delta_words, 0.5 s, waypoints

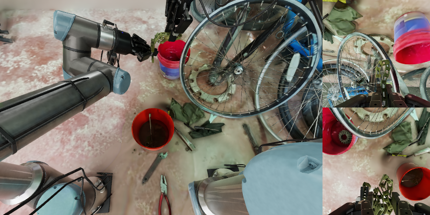R 40 303 428, -22 97 -8, 32 0 -95, 35. L -16 401 454, 82 50 28, -32 0 95, 10. Camera 743, 3 89 45, 100 -3 0

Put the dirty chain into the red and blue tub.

R right 0 open 32 L up 1 tipaway 0 close 10
